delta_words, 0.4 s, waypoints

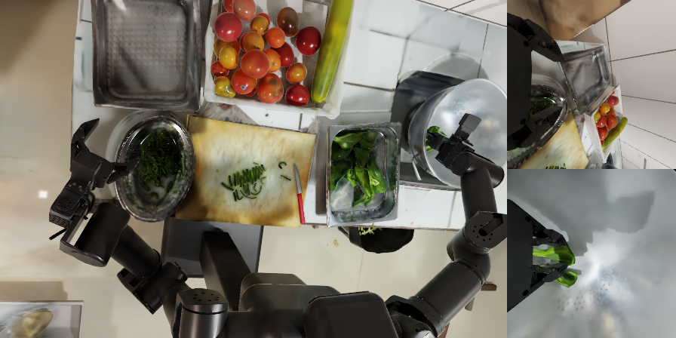R 987 1103 -17, 33 91 27, 89 -19 -42, 41. L -105 922 1, 42 59 69, 86 -2 -51, 103. Camera 1195, 25 96 -12, 97 -25 0

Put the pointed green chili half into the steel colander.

R right 2 down 12 tipaway 0 close 3
